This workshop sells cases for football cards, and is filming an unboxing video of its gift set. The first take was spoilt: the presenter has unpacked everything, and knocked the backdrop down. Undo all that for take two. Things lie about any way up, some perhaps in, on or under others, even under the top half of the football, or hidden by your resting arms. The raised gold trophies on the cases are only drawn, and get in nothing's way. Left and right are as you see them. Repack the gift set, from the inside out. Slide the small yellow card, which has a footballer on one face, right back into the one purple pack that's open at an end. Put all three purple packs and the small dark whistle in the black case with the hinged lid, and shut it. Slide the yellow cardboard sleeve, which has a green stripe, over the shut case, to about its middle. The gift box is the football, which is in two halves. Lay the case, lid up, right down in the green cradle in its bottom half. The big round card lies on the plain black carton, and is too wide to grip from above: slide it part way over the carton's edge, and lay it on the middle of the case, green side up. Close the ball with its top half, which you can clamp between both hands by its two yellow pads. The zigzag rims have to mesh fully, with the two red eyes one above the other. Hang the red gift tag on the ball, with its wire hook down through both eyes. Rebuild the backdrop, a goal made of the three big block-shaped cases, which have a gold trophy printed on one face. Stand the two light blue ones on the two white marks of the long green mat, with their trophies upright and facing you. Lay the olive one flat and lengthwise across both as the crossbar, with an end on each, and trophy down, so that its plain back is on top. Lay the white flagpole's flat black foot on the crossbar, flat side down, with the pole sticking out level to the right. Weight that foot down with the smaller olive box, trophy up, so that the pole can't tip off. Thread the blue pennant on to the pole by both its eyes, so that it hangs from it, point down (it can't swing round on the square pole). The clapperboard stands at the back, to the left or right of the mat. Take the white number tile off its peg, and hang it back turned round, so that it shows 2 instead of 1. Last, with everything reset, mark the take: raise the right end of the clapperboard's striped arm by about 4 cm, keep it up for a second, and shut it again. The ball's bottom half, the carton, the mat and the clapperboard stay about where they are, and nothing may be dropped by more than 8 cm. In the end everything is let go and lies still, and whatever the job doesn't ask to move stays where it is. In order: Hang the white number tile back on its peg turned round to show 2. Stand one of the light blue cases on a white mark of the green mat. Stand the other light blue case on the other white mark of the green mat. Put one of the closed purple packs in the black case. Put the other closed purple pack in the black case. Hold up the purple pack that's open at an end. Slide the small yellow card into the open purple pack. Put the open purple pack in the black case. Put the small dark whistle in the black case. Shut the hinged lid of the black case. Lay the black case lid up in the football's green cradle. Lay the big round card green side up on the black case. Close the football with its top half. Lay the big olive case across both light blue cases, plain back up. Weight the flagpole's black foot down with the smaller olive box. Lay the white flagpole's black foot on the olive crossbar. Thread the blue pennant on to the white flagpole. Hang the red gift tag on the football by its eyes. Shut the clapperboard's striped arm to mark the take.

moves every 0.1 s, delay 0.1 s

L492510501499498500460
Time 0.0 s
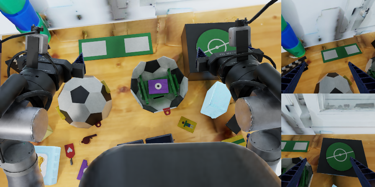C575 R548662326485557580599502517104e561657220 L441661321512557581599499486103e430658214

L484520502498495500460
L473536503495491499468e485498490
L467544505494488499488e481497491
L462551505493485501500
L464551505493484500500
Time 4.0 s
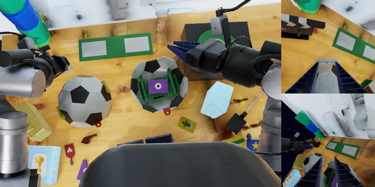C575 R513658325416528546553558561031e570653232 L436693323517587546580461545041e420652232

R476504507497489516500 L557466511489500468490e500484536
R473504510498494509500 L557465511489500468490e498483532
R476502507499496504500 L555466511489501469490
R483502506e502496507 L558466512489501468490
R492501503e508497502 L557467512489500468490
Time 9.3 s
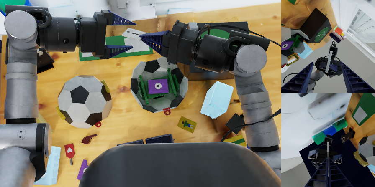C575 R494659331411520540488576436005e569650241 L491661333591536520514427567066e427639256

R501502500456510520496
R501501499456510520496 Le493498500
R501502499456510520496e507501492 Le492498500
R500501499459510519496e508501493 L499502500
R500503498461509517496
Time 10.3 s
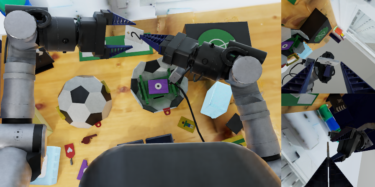C575 R494659332411520540456443431005e571651236 L491661333591536520514427567066e425639256

R501502499491502504496
R501502499495501501496e507498499
Re506498499 Le495499499
Le495499499
L500502499
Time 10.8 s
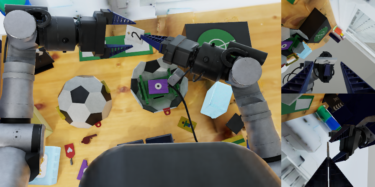C575 R494660332411520540457436437005e573651236 L491660333591536521514427567066e425638257

hold
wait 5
L500500500500502498500
L500500501501504495500
L500499501501504494500
L500499501501503495500
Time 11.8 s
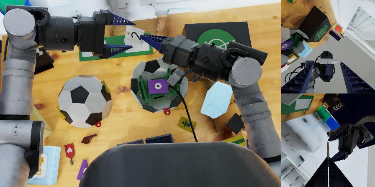C575 R494660331411520540457436437005e573651236 L490661333593532517513426565066e425636258

L501499501500502497460
L501499501500501499460
L501499500500500500460
L501499499500500500460
L501499499500500500460
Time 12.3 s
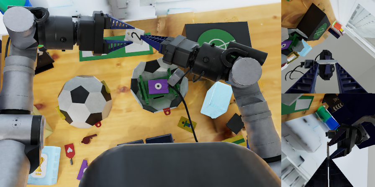C575 R494660331411520540457436436005e573651236 L490661333594530516513425565041e426634261

L501499500500501500460
hold
hold
hold
hold
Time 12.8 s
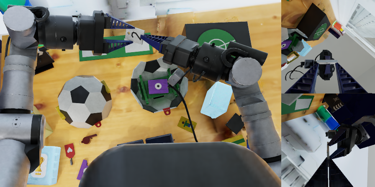C575 R494660332411520540457436437005e573651236 L490661333594530516513425565041e426634261

R499500500501500500526
R500500500501500500526
R500500500500500500519
hold
hold
hold
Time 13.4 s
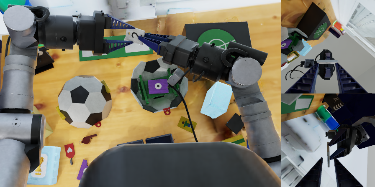C575 R494660331411520540457436436029e574651235 L491660333594530515513425565041e426634261

hold
R512497494500500500540
R525494489501500500540
R527496490509501489540 L488507498506498505490
R520499492518501479540 L476514496511497511490
R511497493522499475530 L461525492517497518490
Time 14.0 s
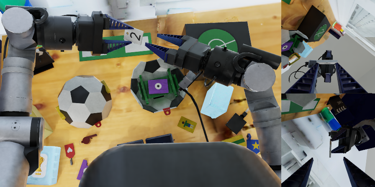C575 R503659328415528544448452430088e579650231 L486663333592535520517421559041e422637256

R508500494522499474514 L454528491521496522490
R505499496522499475500 L449531489521495525490
R504500495521499475500 L448531488521495525490
R504500496521499475500 L446532488519495526490
R504499495521498476500e498504489 L444534487517494526490
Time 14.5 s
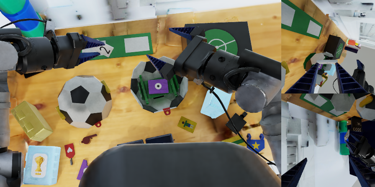C575 R507660327433545558439510422102e586648227 L460679329567559545550419532041e411645235

R505500495522498476500e495506486 L444532488517494527490
R505500495522498476500 L444532487515493528490
R506501493522497477500 L446530488513493529490
R506501493522496477500 L448529488511493529490
R510505491522496477500 L455525490506492529490e516511473
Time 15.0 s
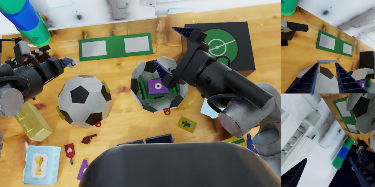C575 R512661325451544575459564435102e587648219 L430695324525568569583448522041e408650215

R512505490523494478500e507497472 L461523491502491530490e524513483
R517508487523491479500 L472515495499490528490
R521509486522490479500 L477513495495489526490
R525513485521488479500 L484509505496492520490
R525513484521486479500 L485509512497494515490
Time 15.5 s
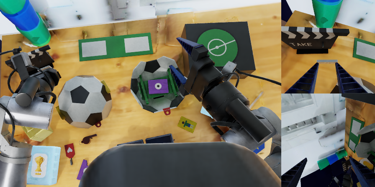C575 R520662319451528583498595468102e596641209 L413703323478571567592493538041e417655212

R527515485520486478500 L489508513498497508490
R527516484519485478500 L495505513
R527515485519484478500 L496502507e491496509
R528516485518484478500 L497500502e490496505
R528515485517483478500
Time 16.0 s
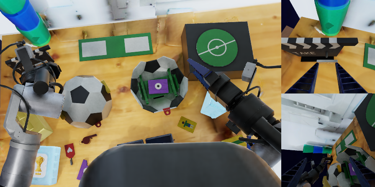C575 R533668311438519576539591509102e611624209 L409705327471570565592500540041e419655219

R528515484517482478500
R528515485517482478500
R528514486517482478500
R529514486517481478500
R529514486516481478500
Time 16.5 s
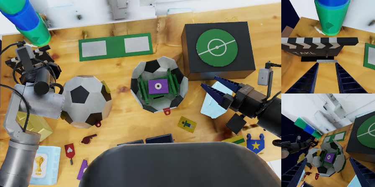C575 R547676302423526559560561551102e617612213 L410706327471570565592500540041e418655219

R529514487515481478500
R528513487515480478500
R528512487515480479500
R528512487515480479500 Le495498502
R525511489513483481500e503483508 Le495498502
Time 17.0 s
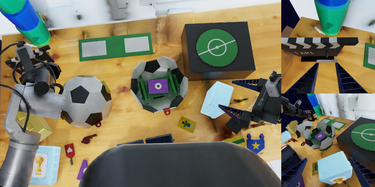C575 R561683294419544539551519584102e619605218 L409706327471570565591500540041e418654219

R521509491511486484500e503484506
R515507492507490489500
R510504495505493493500
R505502498502496496500
R502500499
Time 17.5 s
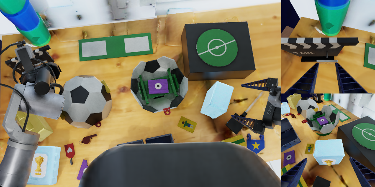C575 R567686291422554532538500593102e620600219 L409705327471570565592500540041e416654219

hold
hold
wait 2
L499501502
L498501503
L498500503501500500490
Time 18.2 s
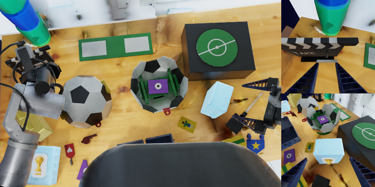C575 R568686291422554532538500593102e620599220 L409706328471570565592500540041e416654219

L498500503
L497501504
L496501505
L497500504
L497501504
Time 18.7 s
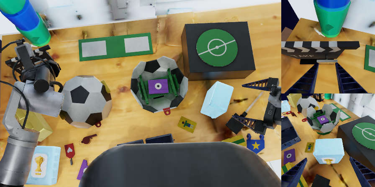C575 R568686291422554532538500593102e620599220 L409706329471570566592500540041e416654221

L497501505
L497501506
L497501506
L498501503
hold
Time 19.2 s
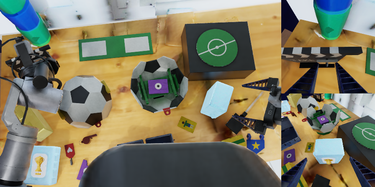C575 R568686291422554532538500593102e620599220 L408707332471570566592500540041e416653223

hold
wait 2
L499500500501500500518
L499500500501500500518
L499501499500500500515
hold
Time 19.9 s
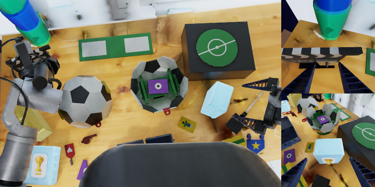C575 R568686291422554532538500593102e620599220 L408707332472569566592499540057e416653222

hold
hold
hold
L504491492500501500540
L509482484499501500540
L525471480495510495532
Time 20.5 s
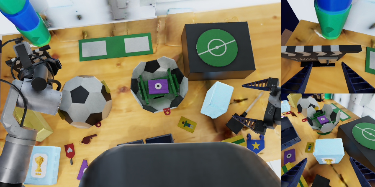C575 R568686291422554532538500593102e620599220 L408704328472570565592500540090e414652222

L540465480490519490513
L543459483489524488505
L547460485488526486500
L546463484487526487500
L546466483487526488500
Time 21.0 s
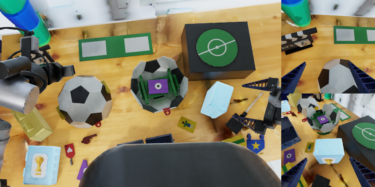C575 R568686291422554532538500593102e620599220 L432687317516586549598482500103e405646226

L548475477486526489500
L549482471485527490500
L550493463484526493500
L550500459485525495500e502487524
L548510453485523497500e502490518
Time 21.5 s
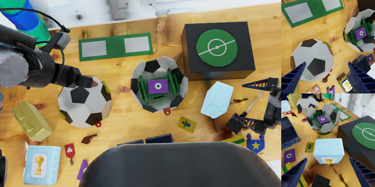C575 R568686291422554532538500593102e620599220 L459680300546589509584460463103e404640240

L539517451485520500500
L523522444482512506500
L507523441480506512500e504499506
L483522447480496518500e491492501
L464520455482489522500
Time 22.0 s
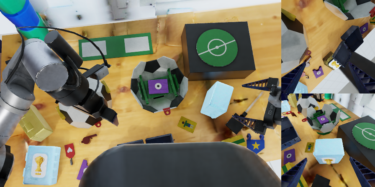C575 R568686291422554532538500593102e620599220 L466690272532591472585460465103e405637244

L452517463485485524500
L449515467486482524500
L444514472487482524500
L441515473487482524500
L439514480489486520500
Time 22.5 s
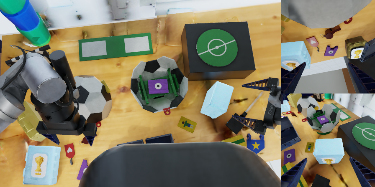C575 R568686291422554532538500593102e620599220 L439698256504589455600496502103e396630242

L439513486491490517500
L451510502496500506500e487480503
L463507515500510495500e490479507
L475503519502510493500
L484502514502507495500
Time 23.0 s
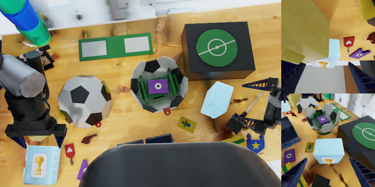C575 R568686291422554532538500593102e620599220 L416702258497586450600503499103e390623243

L494500508501504497500
L498500503e498493504
Le498494503
hold
hold
